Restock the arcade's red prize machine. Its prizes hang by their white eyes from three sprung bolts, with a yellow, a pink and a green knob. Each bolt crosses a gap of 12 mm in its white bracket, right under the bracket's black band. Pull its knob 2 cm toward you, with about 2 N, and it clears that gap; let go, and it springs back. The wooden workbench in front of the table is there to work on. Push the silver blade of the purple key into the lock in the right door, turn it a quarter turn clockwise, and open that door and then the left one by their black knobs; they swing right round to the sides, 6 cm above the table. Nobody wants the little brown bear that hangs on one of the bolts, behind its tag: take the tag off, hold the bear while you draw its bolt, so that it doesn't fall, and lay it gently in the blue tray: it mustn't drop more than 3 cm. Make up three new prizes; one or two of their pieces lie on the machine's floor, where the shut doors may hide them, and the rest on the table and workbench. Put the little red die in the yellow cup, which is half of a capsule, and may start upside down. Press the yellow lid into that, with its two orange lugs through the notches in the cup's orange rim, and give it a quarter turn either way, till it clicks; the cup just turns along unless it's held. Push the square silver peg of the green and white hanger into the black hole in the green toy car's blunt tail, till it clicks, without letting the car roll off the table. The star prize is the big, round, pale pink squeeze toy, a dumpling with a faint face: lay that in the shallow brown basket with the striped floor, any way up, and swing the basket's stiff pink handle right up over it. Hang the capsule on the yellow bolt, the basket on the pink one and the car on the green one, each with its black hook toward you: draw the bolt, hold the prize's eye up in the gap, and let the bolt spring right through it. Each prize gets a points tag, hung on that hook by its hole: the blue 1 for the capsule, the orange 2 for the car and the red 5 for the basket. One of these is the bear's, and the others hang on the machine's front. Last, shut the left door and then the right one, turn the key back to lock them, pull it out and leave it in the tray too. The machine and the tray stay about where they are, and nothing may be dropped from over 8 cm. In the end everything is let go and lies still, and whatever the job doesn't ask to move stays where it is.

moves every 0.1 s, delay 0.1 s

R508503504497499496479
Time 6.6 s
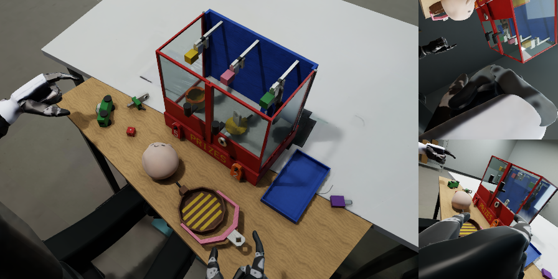C557 R511660301470503595586458528071e456684210 L418663391592482467526466590073e333687327

R515507507493497493479
R523510513489495490492
R527510516486494487500
R529509517486493486500
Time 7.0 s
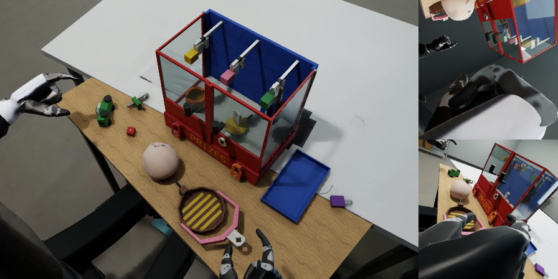C557 R518663304469516594581453535053e465683211 L418663391592482467526466590073e333687327

R530508517486493486500
R531509516485493486500
R530508516485493486500
R531508515485494486500
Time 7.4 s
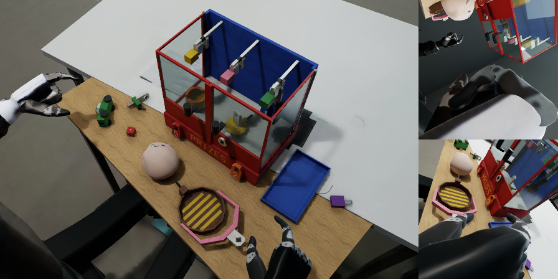C557 R529667310466539586568447551053e483678214 L418663391592482467526466590073e333687327

R531507515486494487500
R531507514486494487500
R531506514485494487500
R531506514485495487500
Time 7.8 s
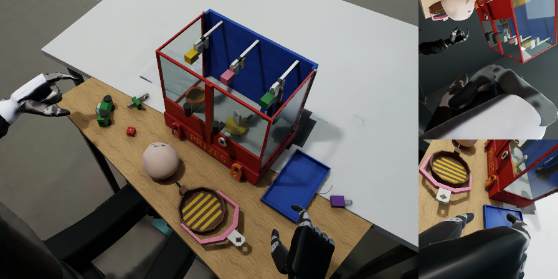C557 R540671316468560573554448566053e498671219 L418663391592482467526466590073e333687327

R531505514485495486500
R530505513485495486500
R530504512486495487500
R531503512486495487500
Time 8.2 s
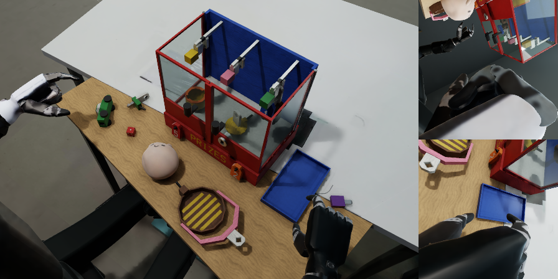C557 R550675322477578557540454579053e510663226 L418663391592482467526466590073e333687327

R531504511485496487500
R530503511485496487500e526469522
R529503511486496487500e524468522
R532501510486496486500
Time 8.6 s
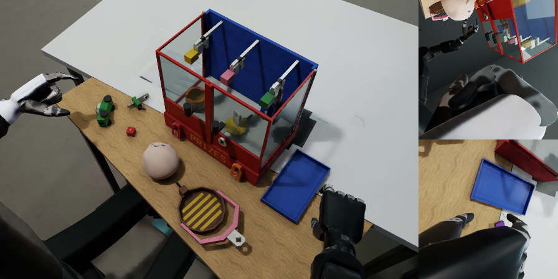C557 R561678327488591539527466590053e519655235 L418663391592482467526466590073e333687327

R532499510486496487500
R530500511486496487500
R526500510487497488500e514470526
R515500508492498493500e511474516
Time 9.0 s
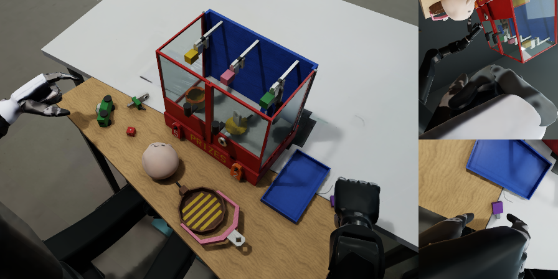C557 R572680330504598519516480597053e525645245 L418663391592482467526466590073e333687327

R516497504493498494500
R520498500492498493500
R517500501492498493500
R511501503494498495500e505482513
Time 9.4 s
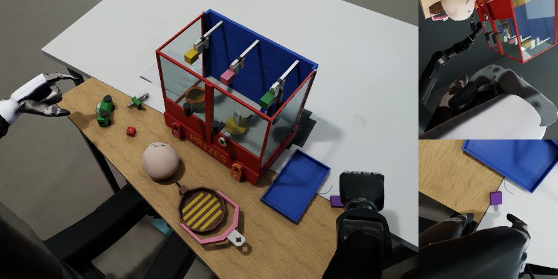C557 R578681332513599509511490599053e528638252 L418663391592482467526466590073e333687327

R506501502496499498500e505483507
R509499498496500497500
R512499497496500496500
R511502497495499496500
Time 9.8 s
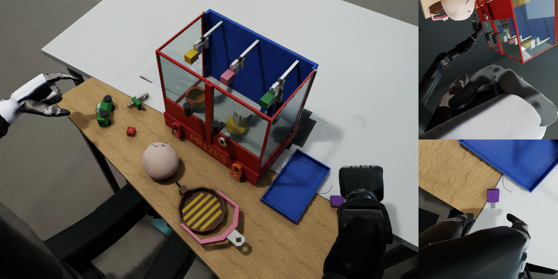C557 R580681335517599504507494600053e529633256 L418663391592482467526466590073e333687327

R509503498495499496500e502486510
R506503500496499497500e502486508
R506500497497500498500
R505498496
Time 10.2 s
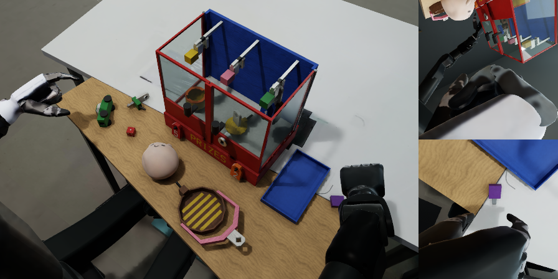C557 R581682335521598500504499600053e530629260 L418663391592482467526466590073e333687327

R503501495
R503503494
R502503495
R502503496
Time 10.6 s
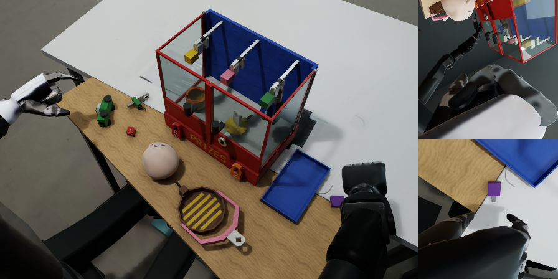C557 R582681336521598500505499600053e530629260 L418663391592482467526466590073e333687327

R501502497
R501501497
hold
hold
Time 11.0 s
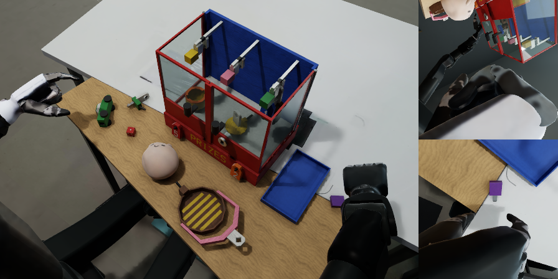C557 R583681335521598499505500600053e530629260 L418663391592482467526466590073e333687327

hold
hold
R496512506
R491523511
R488529514
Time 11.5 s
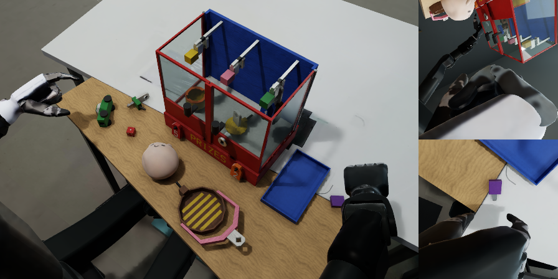C557 R583682336522598500506499600053e530629261 L418663391592482467526466590073e333687327

R486531513
R489526510500500501500
R493517506e498502508
R497514502e499499507
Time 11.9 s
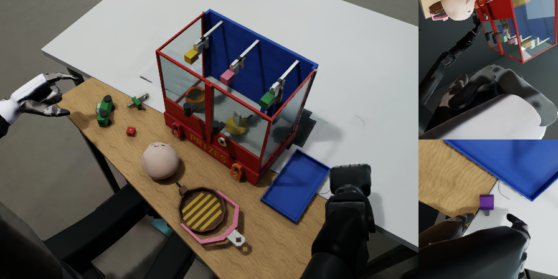C557 R579692340521598500506498600053e528634265 L418663391592482467526466590073e333687327

R502512500
R502509502
R500509503
R499509502
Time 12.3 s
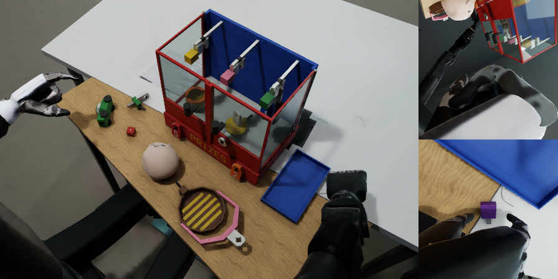C557 R579697339521598500507499600053e527635267 L418663391592482467526466590073e333687327

R500509501
R499509501
R499509501
R499507502e499498507
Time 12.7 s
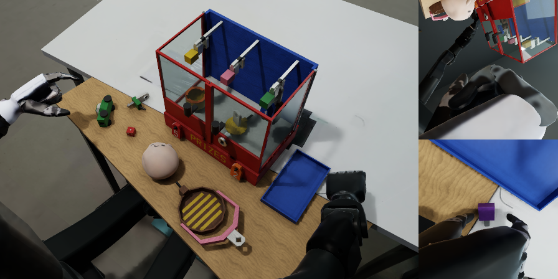C557 R580699340521598500507498600053e526636269 L418663391592482467526466590073e333687327

R499505501e500496505
hold
hold
hold
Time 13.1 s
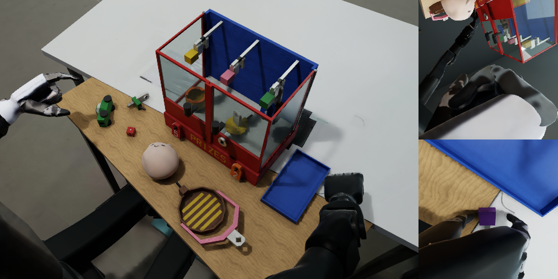C557 R579701340521598499506500600053e526636270 L418663391592482467526466590073e333687327

hold
R500500501500500500460
R499500501500500500460
R499500500500500500473
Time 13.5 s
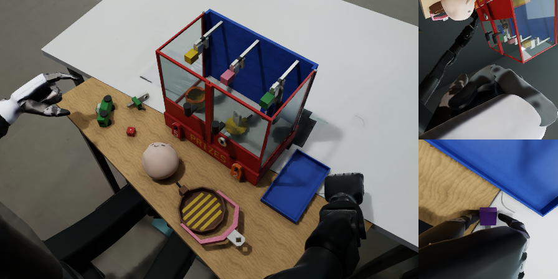C557 R579701340521598499506500600028e526636271 L418663391592482467526466590073e333687327

R500500500500500500478
R500500500500500500478
R500500499500500500478
hold
hold
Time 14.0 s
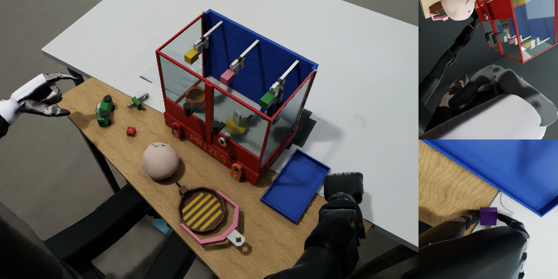C557 R579701340521598499506499600026e526636271 L418663391592482467526466590073e333687327

hold
hold
R500487501 L507498495505500501460
R500474500 L513495490510500502460
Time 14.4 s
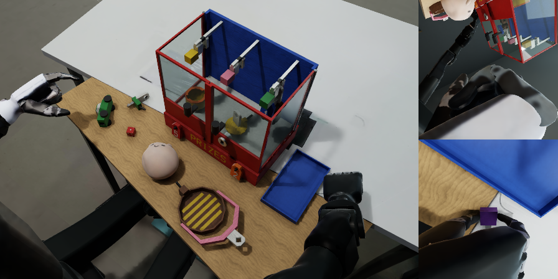C557 R578701340520598499506500600026e526636270 L418663391593483467526465590063e334687327

R490471499502500503490 L517492486512500502481
R480470500505499507490 L519491485513500501500
R476477497504498507490 L518490486512501500500
R475481495503498507490 L518490487512501500500
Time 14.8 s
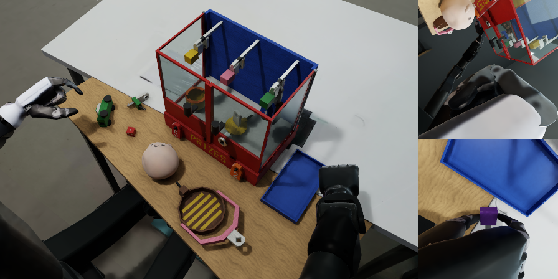C557 R571692341514599503504497600026e529631263 L424661386593493465528452583034e337689326

R472482495503497508490 L518490487513500501500
R473483496503497508490e505485482 L517491486512500501500
R473485494502497508490e504485483 L518490486512500501500
R472484495502496507490 L518490485513500501500
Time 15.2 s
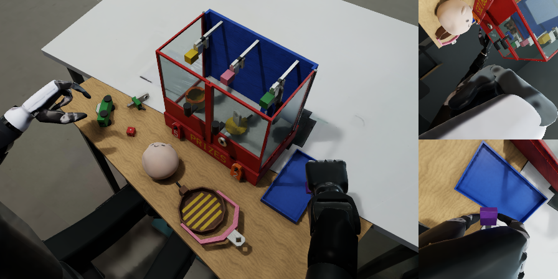C557 R559685341501600507501493600026e531626255 L431659381594503465529439574034e341691326

R473484496502496506490 L518489485512501500500
R472484497503496507490 L517490486512500500500
R470484496503496508490 L518490486513500501500
R471485496502496507490 L517490486512501501500
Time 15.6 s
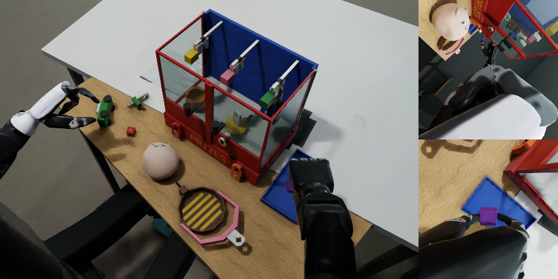C557 R547680340489599511496489599026e532623250 L437657376594512467531428562034e346693326

R471485496502496506490 L518490485512500500500
R469485497503496507490 L518490485513500501500e520506497
R471485497503497507490 L517489485511501500500
R471487497502497507490 L517489486511500500500
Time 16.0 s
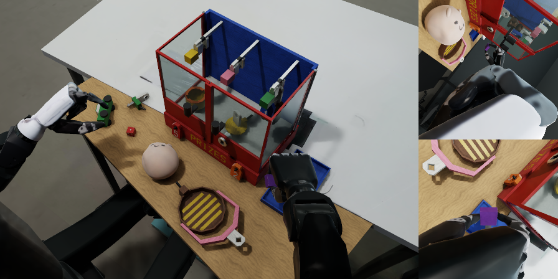C557 R534673340479597514491484598026e532621246 L443654370593521470534419548034e352695325

R469486498502496507490 L518490485513500501500
R470486499502496507490 L517490484512501501500
R470486501502496507490 L517490485512500501500
R469486502502496507490 L518490485513500501500
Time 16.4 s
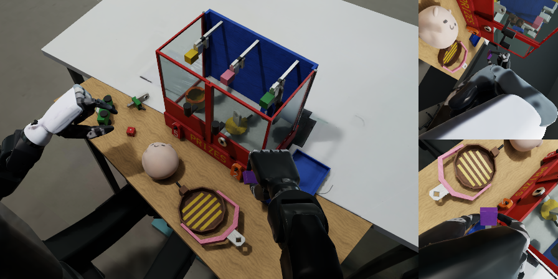C557 R522668340468594515488480597026e532620244 L450652365593529475536413534034e358696325

R469486503502496506490 L517490484511501500500
R469486505502496506490 L516490485512500501500
R467485507502495507490 L516490485513500501500e512501510
R468486507502495506490 L516489484512501501500e510500513
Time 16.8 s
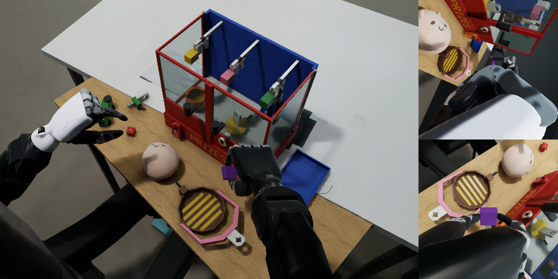C557 R510663340458590515486477596026e532620245 L456650360592536482539410518034e363697325

R467485509502495506490 L515489485512500501500
R466484510502495507490 L514490485513499502500
R467485510502495506490 L514490485512500502500
R468486510502495506490 L513490486510500504500e513499515
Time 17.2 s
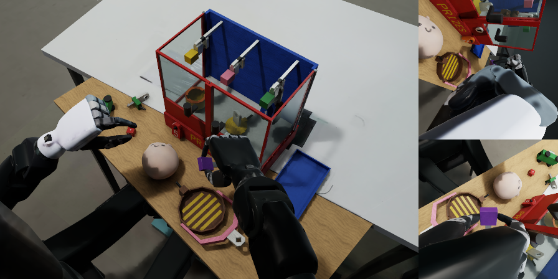C557 R498658343449585514483474595026e532621248 L462647354590542490542409502034e368697328

R470486509502495506490e498510515 L510491489509499505500e512498518
R475487508502496505490e498509514 L508491490508499504500
R478490507501497504490 L506493492507499503500
R486495504501497502490 L504495494504500501500
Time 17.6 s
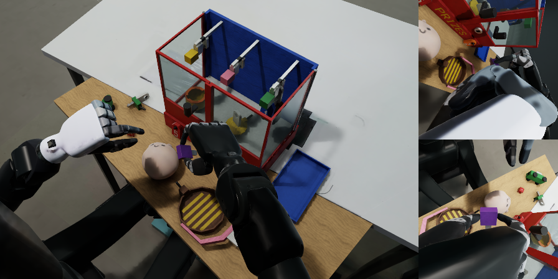C557 R488653347443581514480470593026e532623253 L465645350587549497549413493034e373697332

R488495504501497502490 L506497496e504498511
R490495503 L508501498501500501500e504498511
R490495503501499502490 L508503499
R491494503 L507502500502499501500
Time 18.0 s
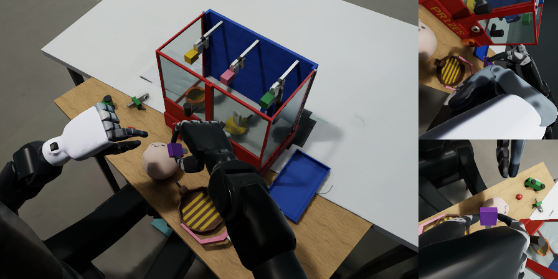C557 R483652347440579512479470593026e531624256 L467645349587550498550414491034e375696334

R492495503501499502490 L507502500
R492494503 L507502499
R492494504501499502490 L507502499e503499505
R493495503 L505501499e502499507
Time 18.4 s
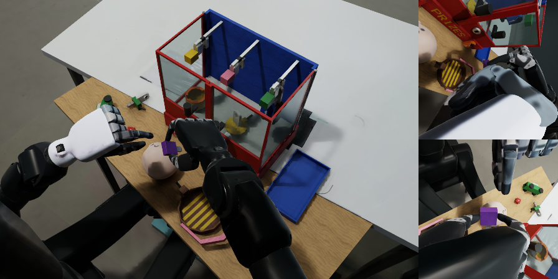C557 R480651348438578511478469593026e531625257 L470646349586551500551414491034e376696334

R496496502 L503500499
R499497502
R500497502
R500498501
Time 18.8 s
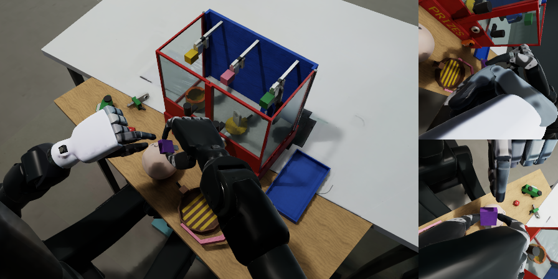C557 R479651348437577511478469592026e531625258 L471646348586551499551414490034e376696335

R499498501
R500498501
hold
hold
hold
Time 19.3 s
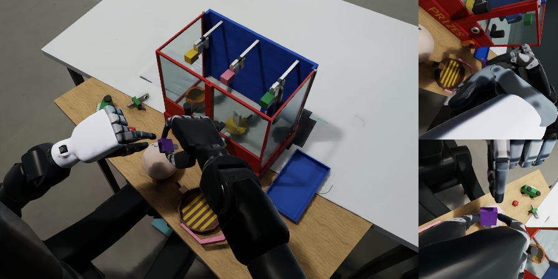C557 R479650349437577512478468592026e531625258 L471646348586551500550414490034e376696336

hold
L506504501501500501500
L510507501
L510506500
L508505500
L507503500500501500500
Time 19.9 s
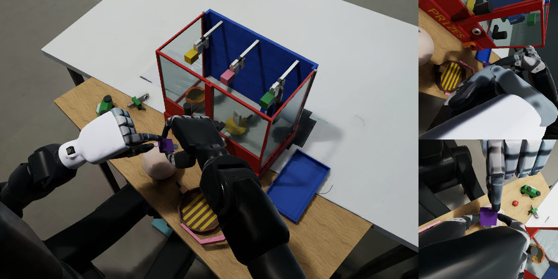C557 R479650349437577512478468592026e531625258 L474649349585552501552415489034e377696336

L507504500
L506502499
L506503499
L506502499
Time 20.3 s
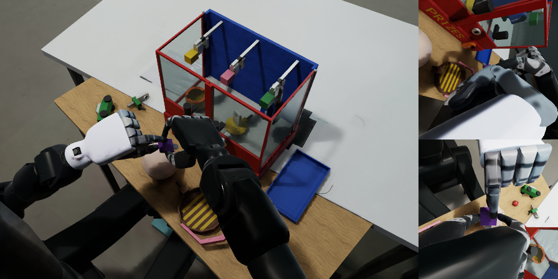C557 R479650349437577512478468592026e531625258 L476650349585552500552415488034e378696336

L506503499
L504501499
hold
hold
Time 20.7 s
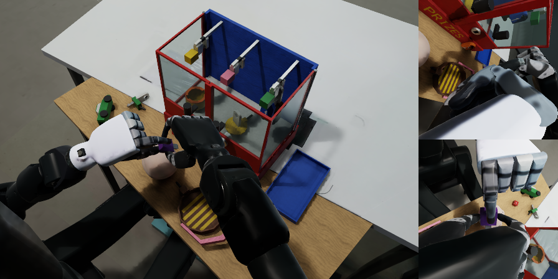C557 R479650349437577512478468592026e531625258 L478651349585552500552415488034e379696336

hold
L500499499499500499469
L500499499499500499469
L500501500499500500491
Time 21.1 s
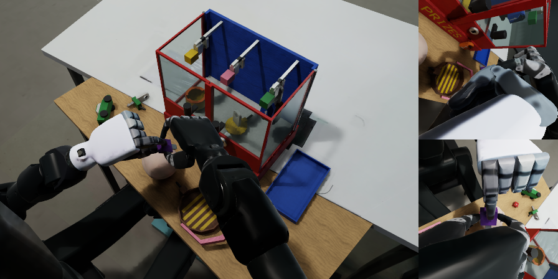C557 R478650348437577511478468592026e531625258 L478650349586551500551415488013e379696336

L500501500500500500491
L500500500500500500491
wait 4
R500500501500499500528
R500500501500500500528
R501500500500500500517
R498501498500499500505
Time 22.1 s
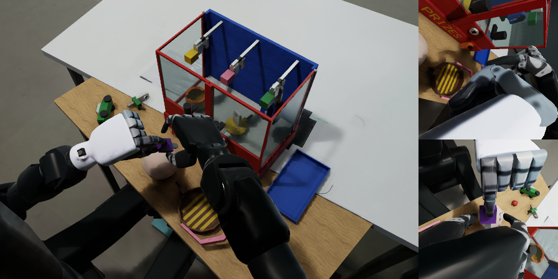C557 R479650349437577512479468592043e531625259 L478650349586551500551415489012e379696336

R498502498
R498501499
R498501499
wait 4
R504496499
R508491498
R513486498 L503504500505500502492
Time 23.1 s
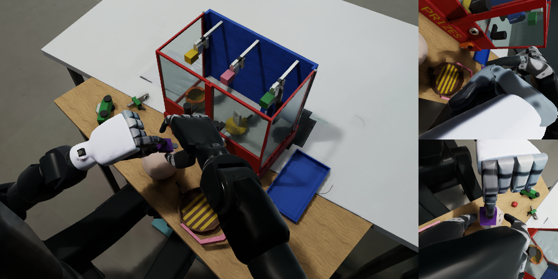C557 R479649348437577511477468592044e531624258 L478650349586551500551415489012e379696336

R518481499 L505508500510500504492
R520479497 L508513500515501505492
R521478495 L510514501518501506492
R522479490 L511516501520501507492
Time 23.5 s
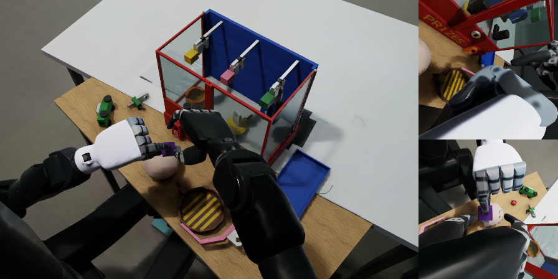C557 R484643347436576511477468592044e532620255 L480654349583555507555420477012e379695339

R523480486 L510515501520501506492
R523482483 L510515502519501506492
R524484481 L510516502519501506492e500491527
R523484480 L510515502520501505492e501490528
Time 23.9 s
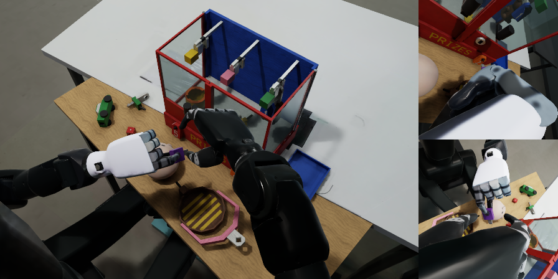C557 R491636341437577511476468592044e533615249 L484661348579558522561434456012e379693346

R523485480 L510514503521501505492
R522486481e498497479 L510514503520501505492
R521486481e498499481 L510514503520501505492
R516490485 L510515503520502506492
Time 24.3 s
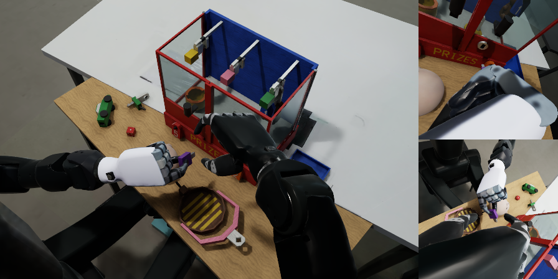C557 R498629334438578511476467591045e532612241 L488667348575555537564452440012e380690354

R514494488 L510515503519502505492e507487526
R508496493 L510514504520501505492e508485527
R504498497 L510513506521501505492
Re500509500 L511511508520501505492
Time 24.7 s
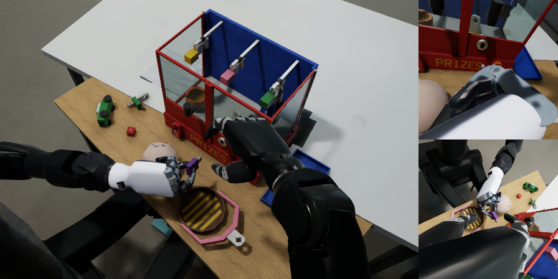C557 R502627330438578512477467592045e532611237 L492674348572549549565475429012e383686361

Re500510501 L511512508520502505492
L512508510517502504492e514478529
R500503500 L511505512513501503492e515476529
L509498512510500501492
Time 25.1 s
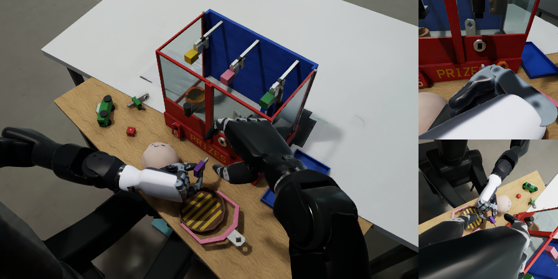C557 R502626330438577512477467592045e532613237 L495679350571541558564497424012e386681368

L507496511505500499492
Re500509503 L506497509e507487513
Re500510503 L505499509e508486514
L506497510
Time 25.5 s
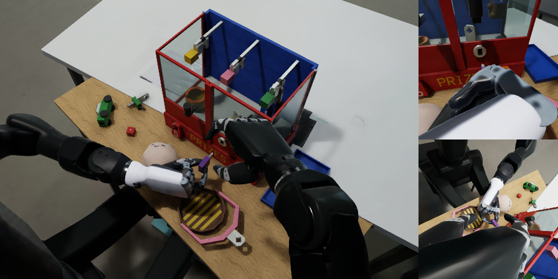C557 R502626330438577512477467592045e532614237 L498679353571538560564501423012e390677374

L506497510
L506498509
L504498506
L502498504e504492507
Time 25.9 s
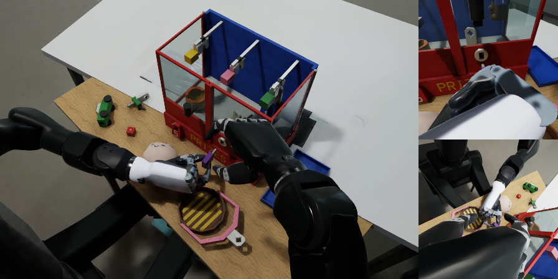C557 R502627330437577512477467592045e532615237 L500679356571537560564502423012e391674376

Re500506502 L501498502e503493507
Re500506502 L500498503
L500498503
L500499503
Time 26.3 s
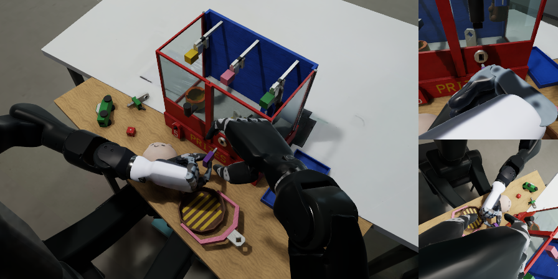C557 R502627330437577512478467592045e532616238 L500679356571537560564502423012e392673377

hold
hold
hold
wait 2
L502499502499501500492
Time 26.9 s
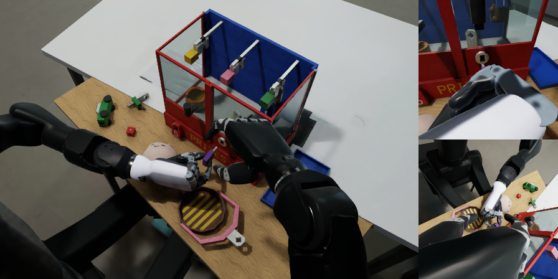C557 R503627330437577512478467592045e532617238 L500679356571537560564502423012e392672378

L503498504498502500492
L502498505
L503497506500502500492
L504497506499503500492e502491508
